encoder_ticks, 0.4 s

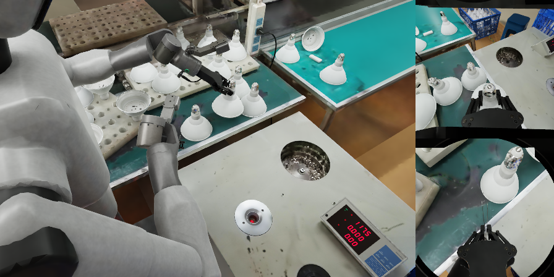R joints 31 10 -76 -101 77 56 -55, 294 145 104, 34 39 -85, 78 -62 3, 7. L joints -16 39 17 -98 -40 49 -11, 546 207 202, 69 -40 -61, -46 -89 6, 32. Camera 114 -396 811, 32 56 -77, 87 -50 0
2397,2167,1178,896,2921,2680,1418,7,1867,2488,2245,928,1598,2602,1924,32

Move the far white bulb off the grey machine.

2417,2065,1116,998,2944,2628,1408,0,1993,2610,2205,1007,1611,2349,1796,0
